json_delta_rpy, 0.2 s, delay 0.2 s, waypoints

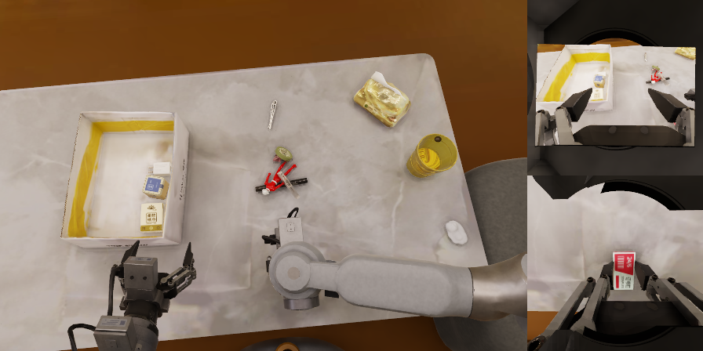R 370 -16 29, 10 1 -100, -3 -100 -1, 36. L 419 219 229, 80 -11 -58, -14 -99 0, 98. Camera 317 37 955, 29 -3 -96, -10 -100 0

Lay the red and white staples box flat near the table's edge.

{"right": {"position": {"x": 2.1, "y": -0.7, "z": -11.3}, "rotation": {"roll": -0.7, "pitch": -0.3, "yaw": 1.5}, "grip": 0.24}}
